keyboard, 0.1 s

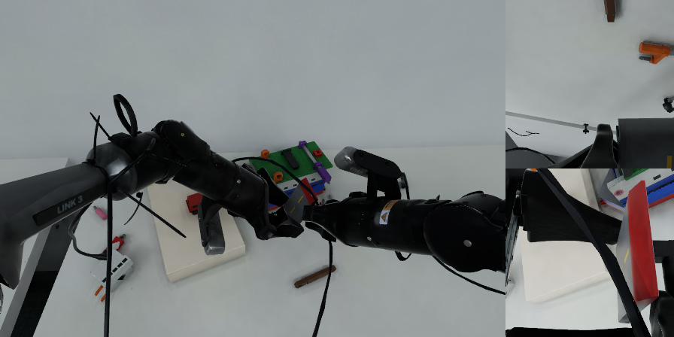R 88 407 270, -48 71 52, 86 50 11, 10. L 43 415 288, 71 71 4, -20 16 97, 61. Camera 585, -2 73 68, 100 3 0

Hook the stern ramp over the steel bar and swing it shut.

R> d1 r3 x10 L> a7 r5 w1 i2 e1 j1 z7
